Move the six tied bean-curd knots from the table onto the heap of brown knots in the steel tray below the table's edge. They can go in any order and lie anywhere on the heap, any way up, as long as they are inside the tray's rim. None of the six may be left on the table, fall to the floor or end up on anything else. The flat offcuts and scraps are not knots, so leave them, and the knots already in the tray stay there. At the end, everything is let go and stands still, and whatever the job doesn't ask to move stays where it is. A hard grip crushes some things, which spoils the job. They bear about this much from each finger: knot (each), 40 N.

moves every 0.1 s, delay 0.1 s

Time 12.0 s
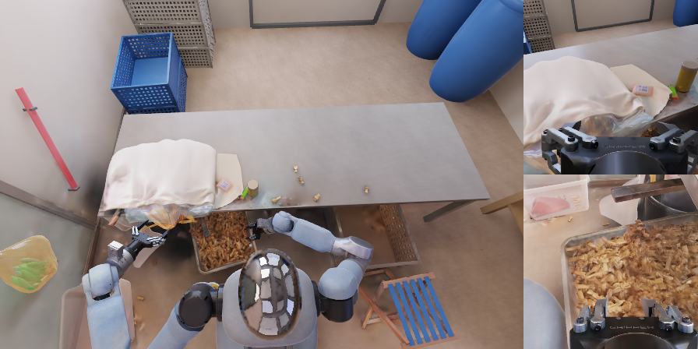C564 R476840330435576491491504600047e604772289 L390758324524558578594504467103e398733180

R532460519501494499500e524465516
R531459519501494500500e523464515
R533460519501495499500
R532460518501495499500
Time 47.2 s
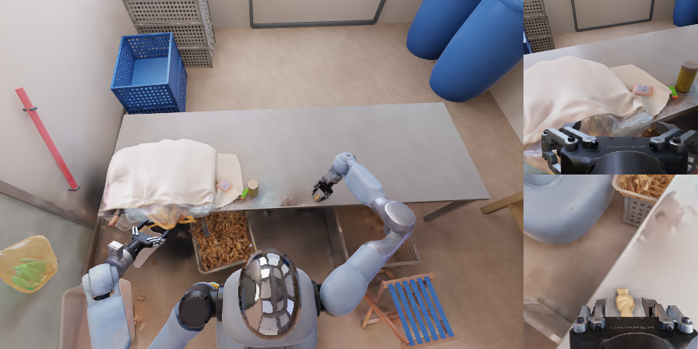C564 R572817371476593474438506578037e622717307 L390758324524558578594504467103e398733180

R495483498500500500463
R490467496500500500482
R476461492504494503482e507475493
R465465486506487506482e506474493
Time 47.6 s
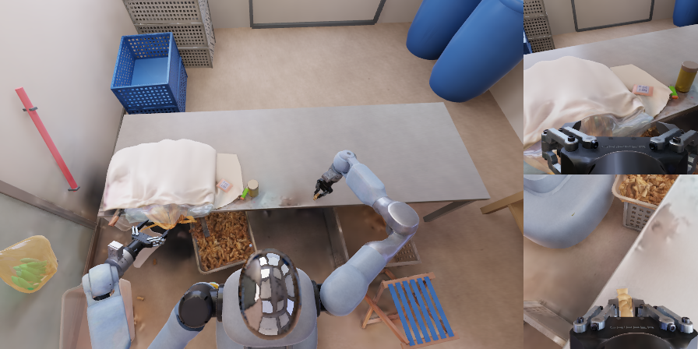C564 R569809370475593474437504577018e624714305 L390758324524558578594504467103e398733180

R462467480506484506490
R461468481506484506490
R476481489504490504490
R492493496501497501490
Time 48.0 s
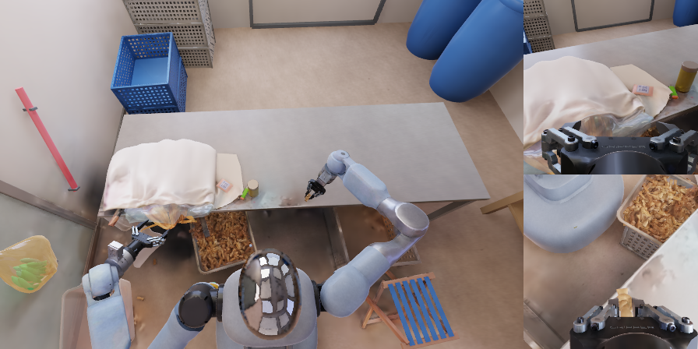C564 R555796363472593476423493563018e626707303 L390758324524558578594504467103e398733180

hold
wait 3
R488504498500500502490e498503502
R453515490499501507490e493513510
R410528476497501512490e485527519
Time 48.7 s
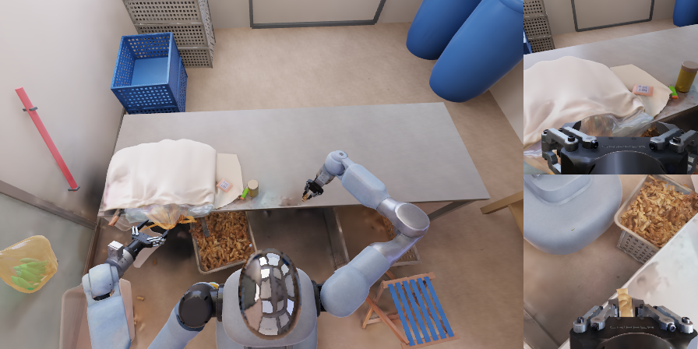C564 R550796362469592477423490563018e625709304 L390758324524558578594504467103e398733180

R379533459494501517490e478541524
R366528446493503520490e474551521
R370518438492506521490e474555515
R385506438493506519490e475553508
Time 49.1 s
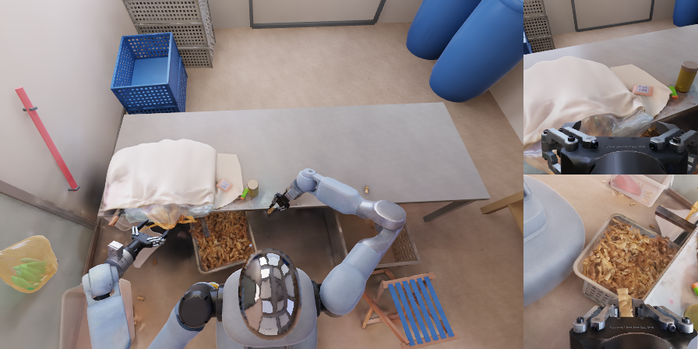C564 R495808344442577474434475571018e615727312 L390758324524558578594504467103e398733180

R413497448494505515490e479545503
R447494466496503510490e487529499
R480497486498502504490e495512499
R495498498
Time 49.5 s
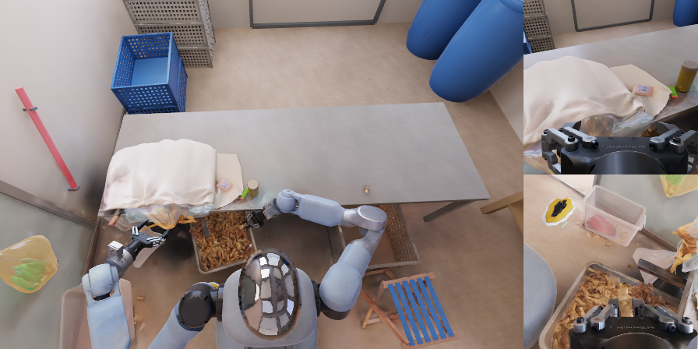C564 R472807330431567473442470576018e609740313 L390758324524558578594504467103e398733180

R499499500
hold
hold
R493508502498502501490e495507501
R477533504494509501490e481524503
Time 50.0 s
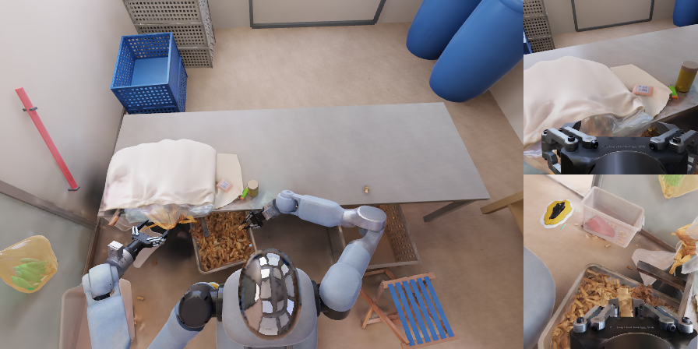C564 R471808330429566473443470577018e605744313 L390758324524558578594504467103e398733180

R459568503488517499490e462546502
R449599492484521496490e446563495
R447618479484524492490e437570484
R452622463485523489490e434568471
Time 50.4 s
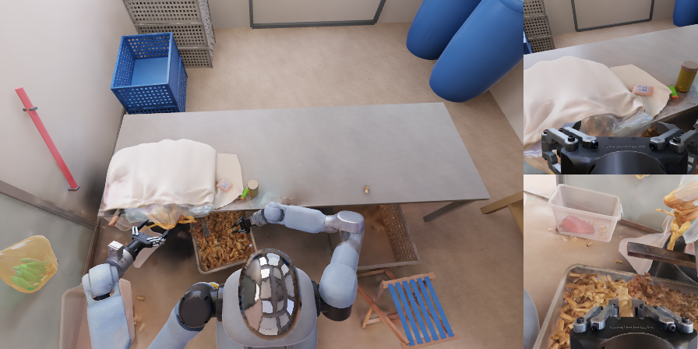C564 R453836330425564482465485592018e592760312 L390758324524558578594504467103e398733180

R461610451488520489490e437559463
R473587452491515489490e449543464
R487555465494508492490e468525475
R496522487498504497490e487509490
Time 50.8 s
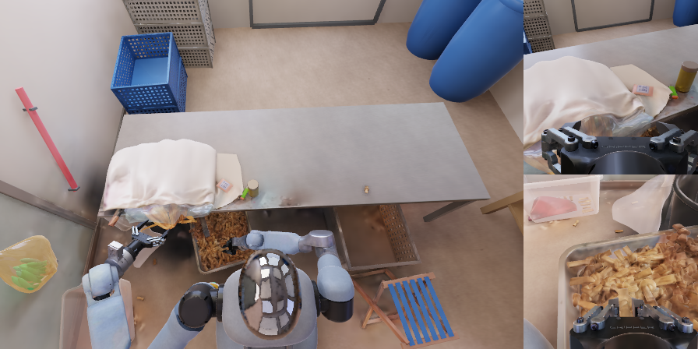C564 R437875313432572490488503599018e569781300 L390758324524558578594504467103e398733180

R502507500
hold
hold
hold
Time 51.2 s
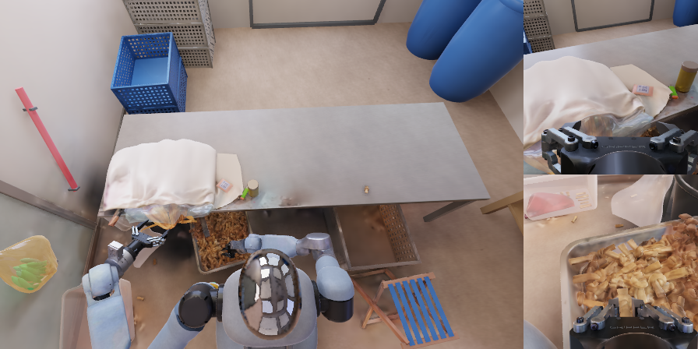C564 R437878311433573491490504599018e567783298 L390758324524558578594504467103e398733180

R500499500500500500531
R500497500500500500531
R505484501500500500525
R510472502500500500508
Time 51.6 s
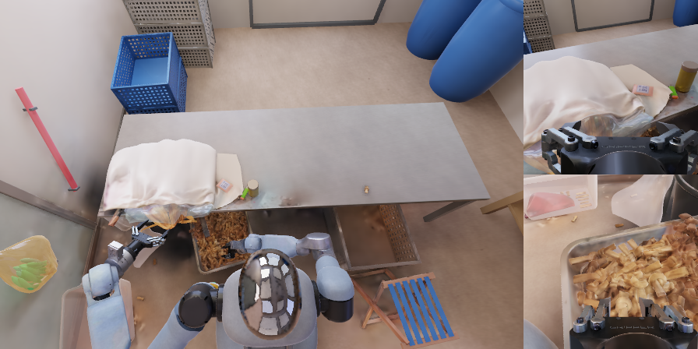C564 R438877311433574491491504599043e568782298 L390758324524558578594504467103e398733180

R520463506500505501500
R528460508500510501500
R536463507500511501500
R537463506499511501500
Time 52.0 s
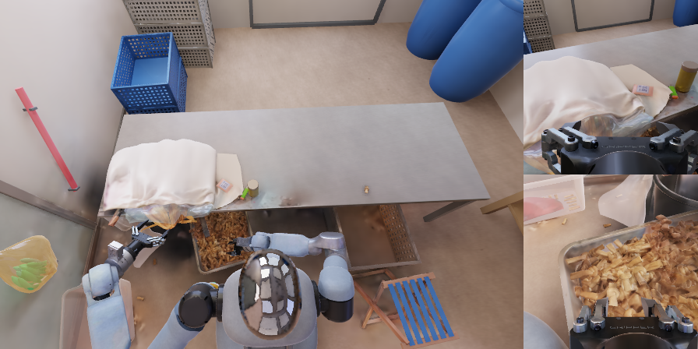C564 R451863316433574499503504600047e585778296 L390758324524558578594504467103e398733180

R540465508499511501500e544483490
R539464509499511501500e542480492
R540465511500511500500
R540465512500511501500
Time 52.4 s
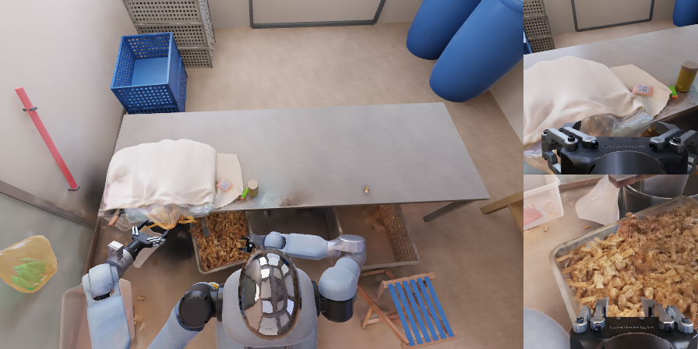C564 R467852320435575508519505598047e601772292 L390758324524558578594504467103e398733180

R540467509499511501500
R541467510500512500500e536471490
R540466510500512501500e534467492
R541466511500511501500
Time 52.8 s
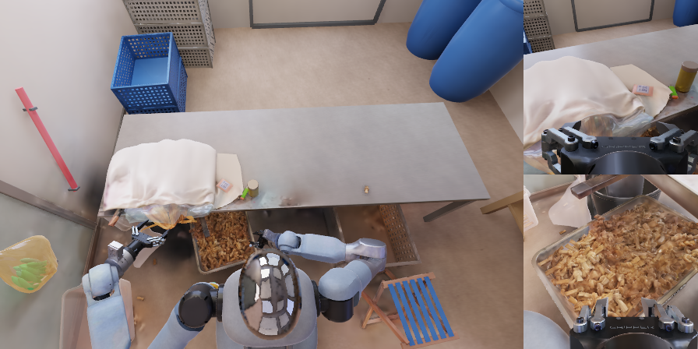C564 R486840326437576519536506593047e616762285 L390758324524558578594504467103e398733180

R542467512500511500500
R541466512500511500500
R541467511500511500500e526461486
R541468511500512500500e525458486
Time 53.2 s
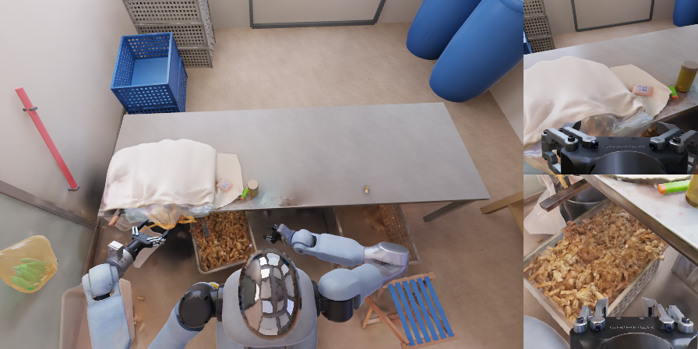C564 R505827331442576529552507585047e629749278 L390758324524558578594504467103e398733180

R541467512501511500500
R541467512500511500500
R542467514500512500500
R542466515501512500500
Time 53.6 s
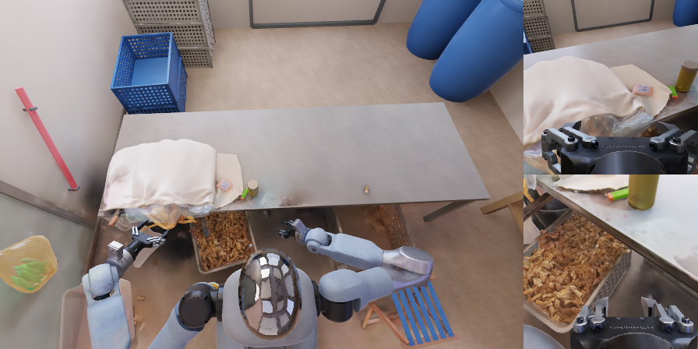C564 R526814337450577539568507573047e638730269 L390758324524558578594504467103e398733180

R542467514501511500500
R542467514501511500500
R543467514500512500500
R543467514500512499500
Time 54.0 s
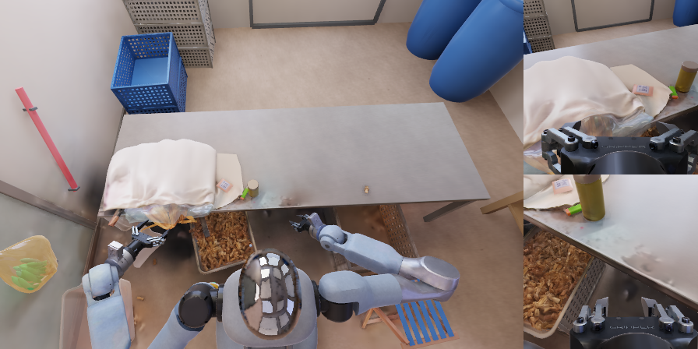C564 R542803342457578546579508561047e643716259 L390758324524558578594504467103e398733180

R542468515501511499500
R541469514501511499500
R524481509501507500500
R506492504
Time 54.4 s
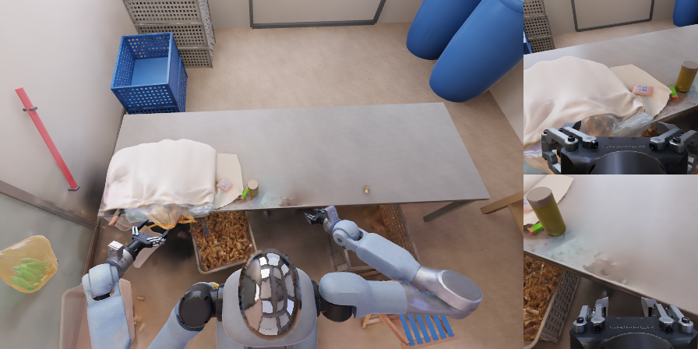C564 R560791348466578553588507547047e643704248 L390758324524558578594504467103e398733180

R498499500
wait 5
R506502504500501500500e500501501
R523507516499506499500e500503502
R549514533499514499500e501506505
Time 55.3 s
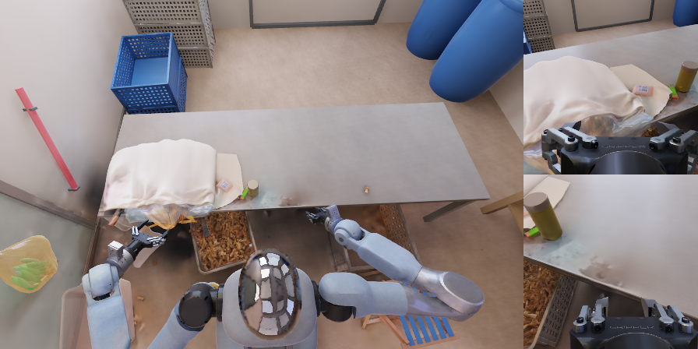C564 R561791349466578553589507546047e643704247 L390758324524558578594504467103e398733180

R573519544499519499500e501508506
R593523548498524498500e501509508
R605522548498527498500e501510510
R611521542499527498500e500510511
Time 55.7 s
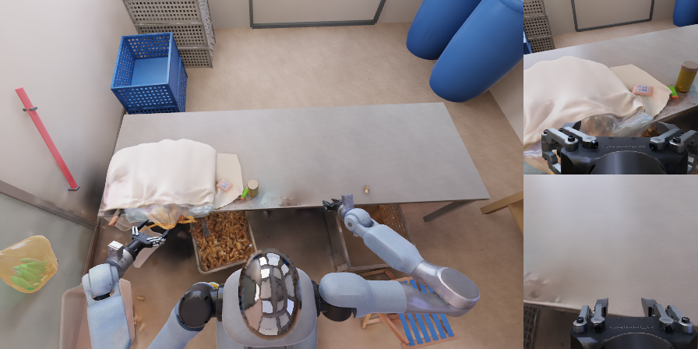C564 R595800368485580559599508514047e643707251 L390758324524558578594504467103e398733180

R613518533499527497500e500509510
R607515524499525497500e500508511
R592510516500521498500e500507510
R573507508500517498500e500504507
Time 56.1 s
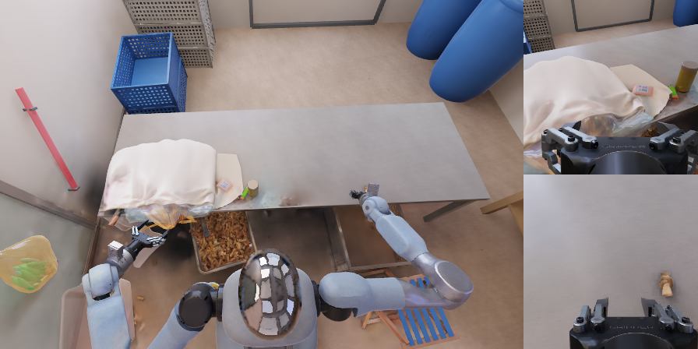C564 R635806379507580559598506480047e643710255 L390758324524558578594504467103e398733180

R546504504500511498500e500503505
R519502502500504499500e500501503
R505501500
R502500499
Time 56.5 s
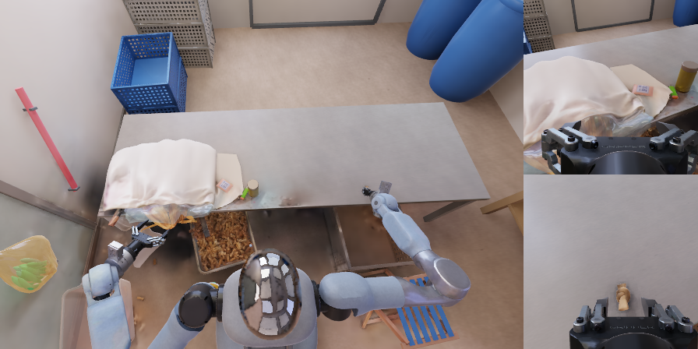C564 R646807380514580558596504472047e643711256 L390758324524558578594504467103e398733180

R502500499
R502500500
R502500499
R502500499
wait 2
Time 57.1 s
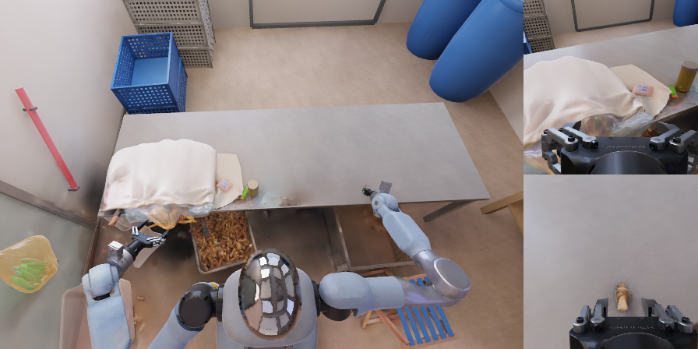C564 R647807380514580558596504472047e643712257 L390758324524558578594504467103e398733180

hold
R502510506e499506508
R505528516e498516521
R504534518e497518524
R504520507e498509513
R504505501
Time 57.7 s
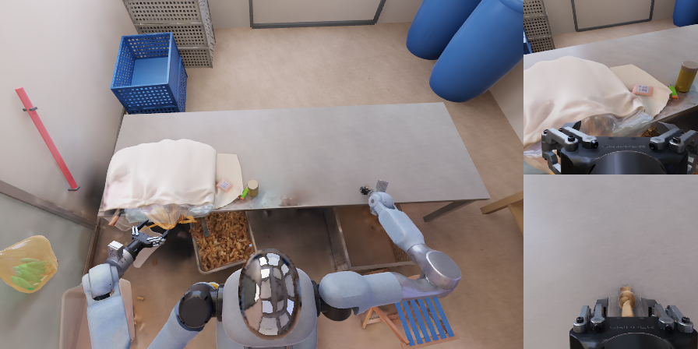C564 R648816385514580558596504472047e642716263 L390758324524558578594504467103e398733180

R501498502
hold
hold
hold
R500499501500500500460
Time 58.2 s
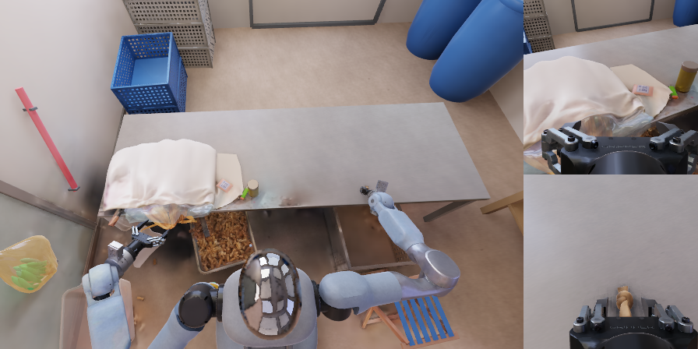C564 R648816385514580558596504472047e642716263 L390758324524558578594504467103e398733180

R500499500500500500460
R498482496500500500465
R495465493500500500484
R488454487503498500484
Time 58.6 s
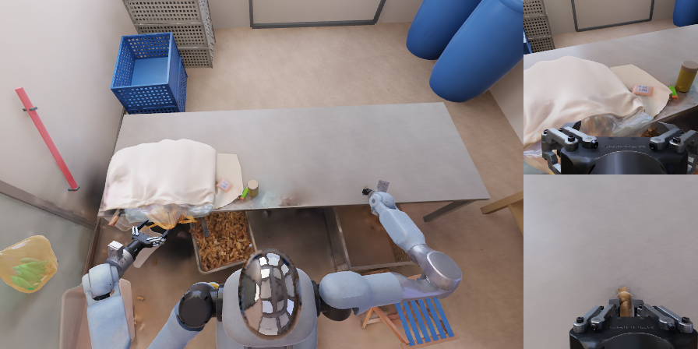C564 R648812384514581557596504471017e643714260 L390758324524558578594504467103e398733180

R480455478505495500484
R478457472505494499490
R475457474505494500490
R475457474505494500490
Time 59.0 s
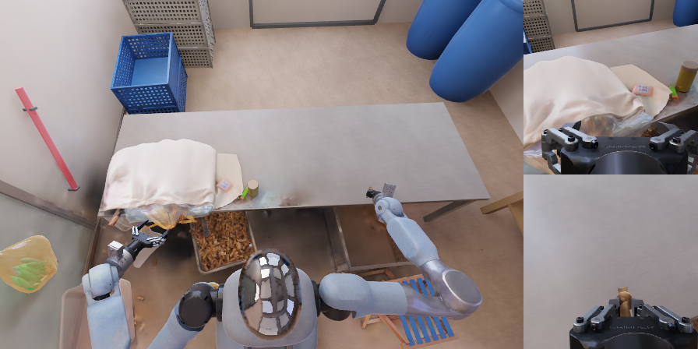C564 R643794374512577563597504476017e643705246 L390758324524558578594504467103e398733180

R477457474505494500490
R484474485503496500490
R492492496
R496500500
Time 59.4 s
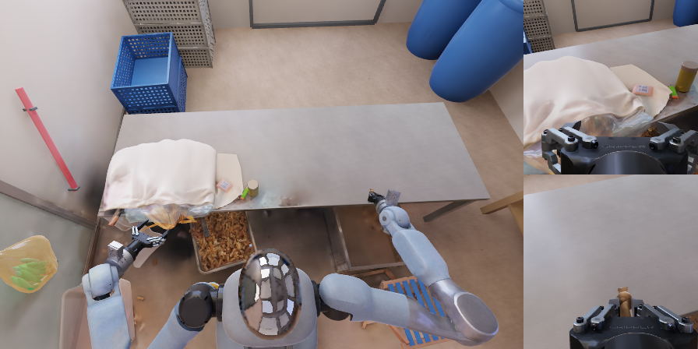C564 R637781366508573567598506482017e641697233 L390758324524558578594504467103e398733180

hold
hold
R487505503499497500490e502503505
R453520508498490502490e505510518
R406537511497481506490e508519535
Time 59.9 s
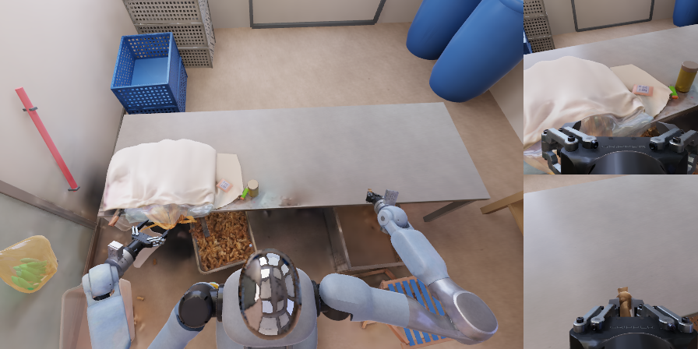C564 R632783367506574567599506485017e641699236 L390758324524558578594504467103e398733180

R363549505495474510490e508529549
R333549490494468513490e505537560
R395526488497480508490e501523536
R389518475498479509490e497526537
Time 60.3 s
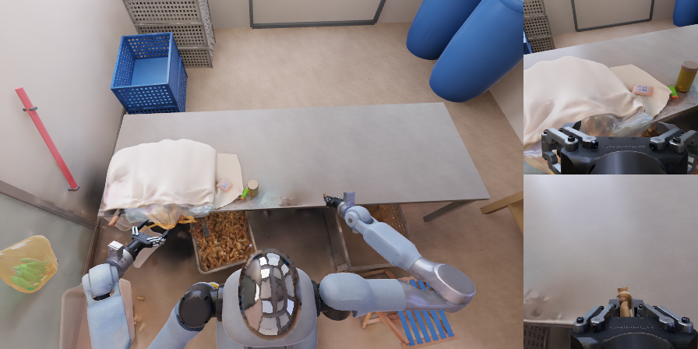C564 R575801366470576557595520523017e643712256 L390758324524558578594504467103e398733180

R347517455498470514490e491541553
R382511457497477512490e492530538
R400500450498480511490e488528533
R378491433499474514490e481538543
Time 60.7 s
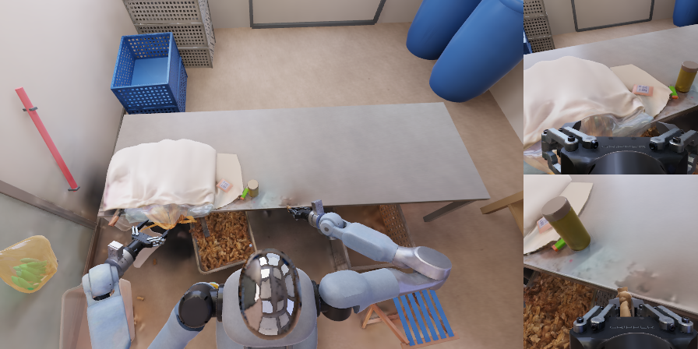C564 R533805353445571544581533549016e640722270 L390758324524558578594504467103e398733180

R410491443497481511490e486528530
R435487451498486509490e486522522
R434483449499485510490e483524524
R446483452498487509490e486519518
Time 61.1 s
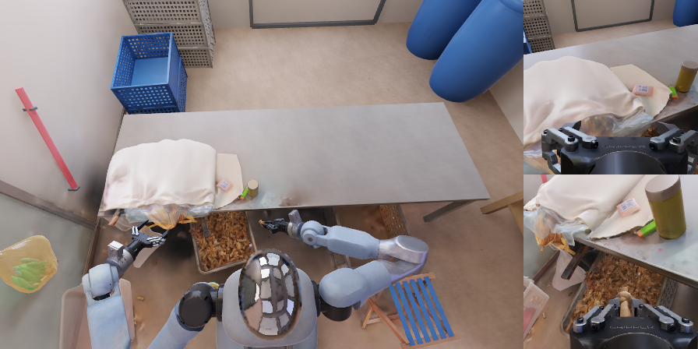C564 R492799327423560521555546569016e634734283 L390758324524558578594504467103e398733180

R481493482500495504490e495507506
R496499496
R500501498
hold
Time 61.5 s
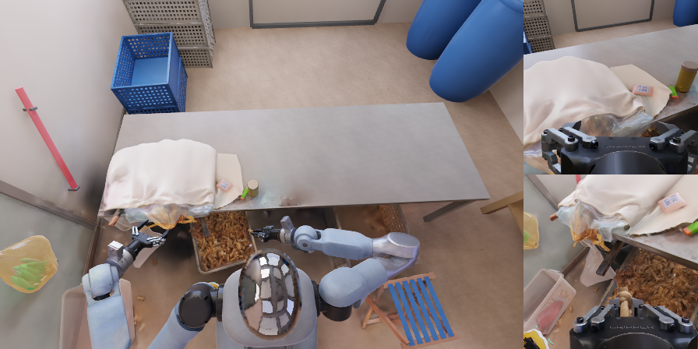C564 R487797323420557518550548572016e631737286 L390758324524558578594504467103e398733180

hold
R500504502e498502502
R498513509500501499490e495507506
R496526519501502497490e489514512
R494539526502502496490e483521516
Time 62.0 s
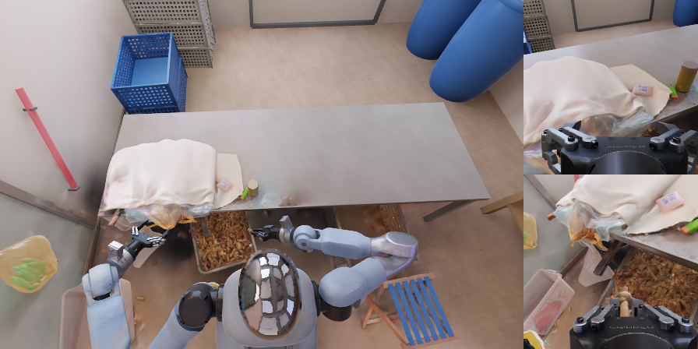C564 R486801325420558518551547572016e629739288 L390758324524558578594504467103e398733180

R493550531502502495490e478526518
R491560534502503494490e472530520
R488568534503503493490e466533521
R485574532504502492490e461535519
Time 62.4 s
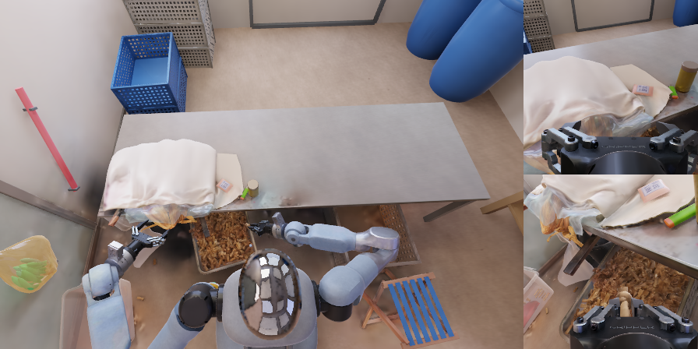C564 R481824339426562524556539573016e617752296 L390758324524558578594504467103e398733180

R483577529505501491490e456536517
R481577525505500491490e453536514
R480575519506499490490e450534510
R479570515506499490490e449531506
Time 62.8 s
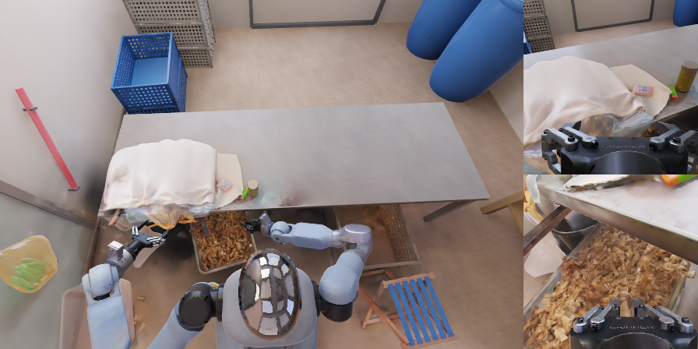C564 R470853348433568529559525577016e598766302 L390758324524558578594504467103e398733180

R478563510506499491490e449528503
R478555508506498492490e452524500
R480548505506497493490e455520498
R482538504506498494490e460516496
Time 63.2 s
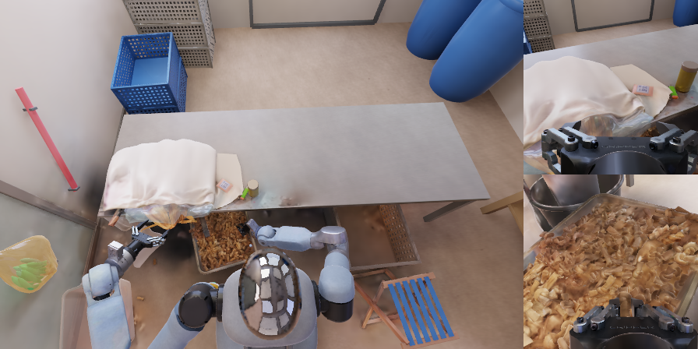C564 R460872350439572533558513580016e580775303 L390758324524558578594504467103e398733180

R485530501505498494490e467512496
R489521500503499496490e475508496
R495513502502500497490e486505498
R500506502e494502499
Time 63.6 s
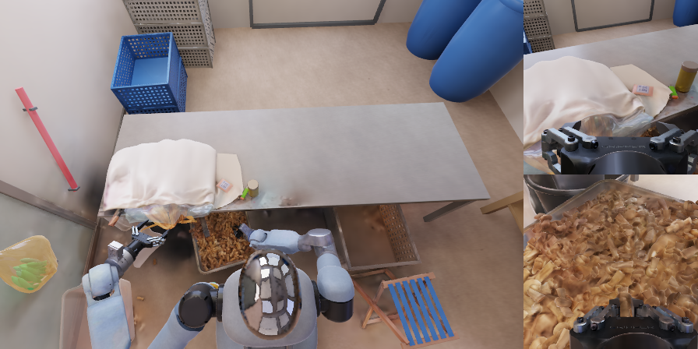C564 R454883351442573536557504582016e568780301 L390758324524558578594504467103e398733180

R500502500
hold
hold
hold
R501500500500500500533
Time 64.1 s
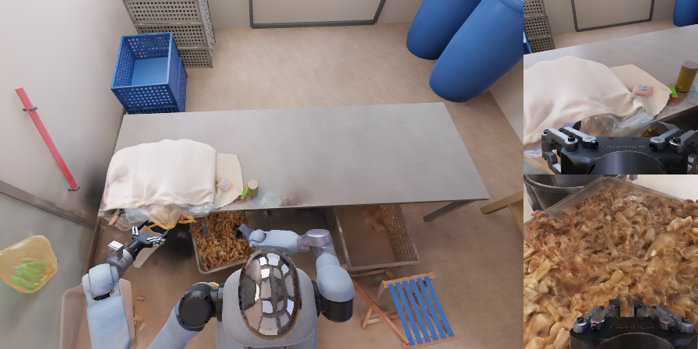C564 R453883351443574536557503582016e567780301 L390758324524558578594504467103e398733180

R501498500500500500533
R503486497500500500527
R506474495500500500509
R508459493
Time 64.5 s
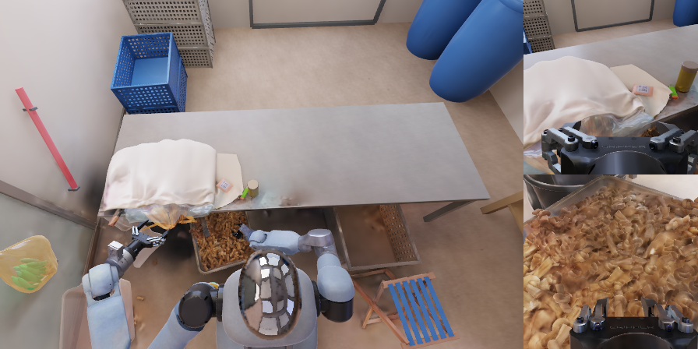C564 R456879349444574536557503582047e572779301 L390758324524558578594504467103e398733180

R510450490
R511447486
R511447485
R511452485
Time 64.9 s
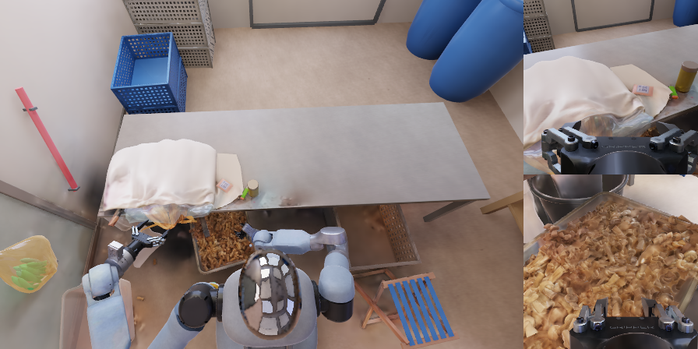C564 R463861344444575536557503582047e584774302 L390758324524558578594504467103e398733180

R510457487
R504474493
R499489498
R499497501
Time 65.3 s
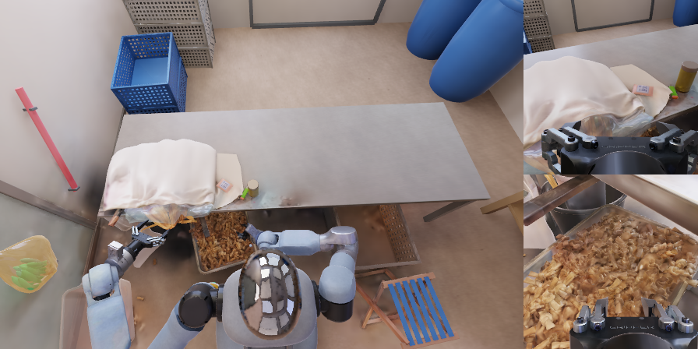C564 R466851341443574536557503582047e591771302 L390758324524558578594504467103e398733180

R500498502
R500498502
R500498502
hold
hold
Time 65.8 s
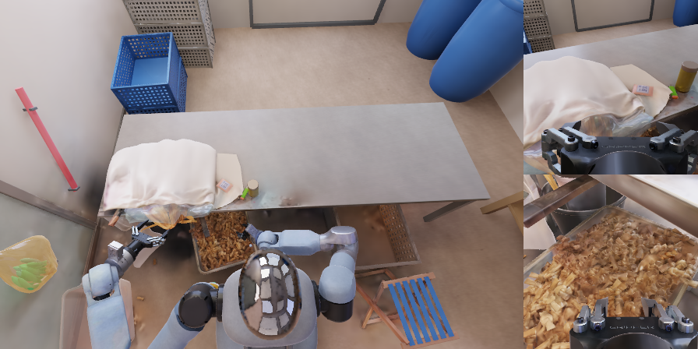C564 R465850341443574536557503582047e591771302 L390758324524558578594504467103e398733180

hold
hold
hold
hold
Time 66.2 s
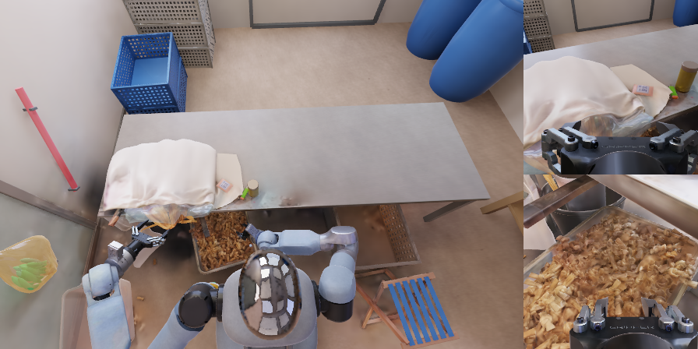C564 R465850341443574536557503582047e591771302 L390758324524558578594504467103e398733180

hold
hold
hold
hold
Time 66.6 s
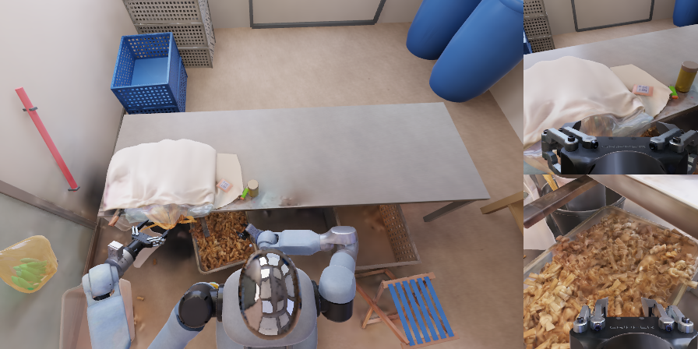C564 R465850341443574536557503582047e591771302 L390758324524558578594504467103e398733180

hold
hold
hold
hold
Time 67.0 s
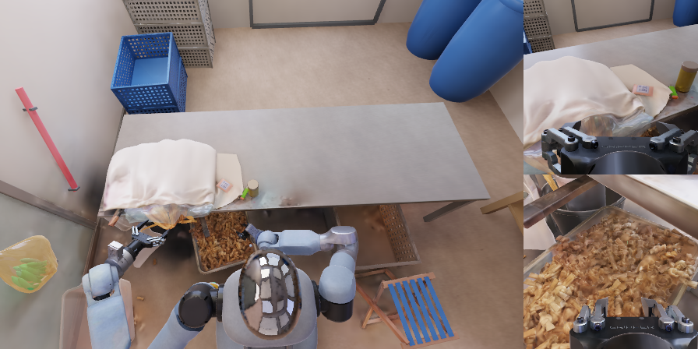C564 R465850341443574536557503582047e591771302 L390758324524558578594504467103e398733180

done
